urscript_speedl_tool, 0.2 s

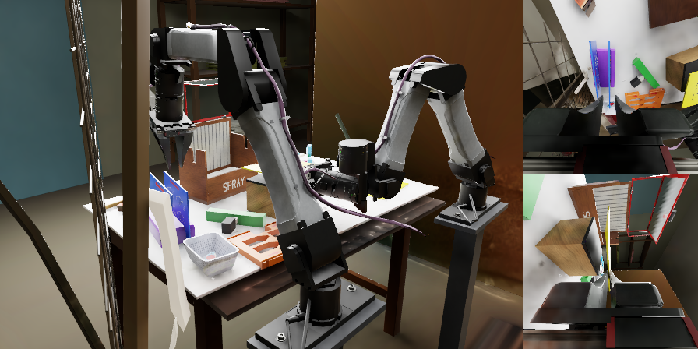R 88 312 992, -73 2 68, 4 -100 7, 3. L -192 259 899, -12 96 24, 88 0 47, 24. Camera 427, 0 31 95, 100 1 0

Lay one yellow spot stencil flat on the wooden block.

speedl(in_tool([-0.001, -0.011, 0.007, -0.02, -0.02, 0.00]), a=5) # right
rq_move(255) # right
speedl(in_tool([0.000, 0.000, 0.000, 0.00, 0.00, 0.00]), a=5) # left
rq_move(186) # left
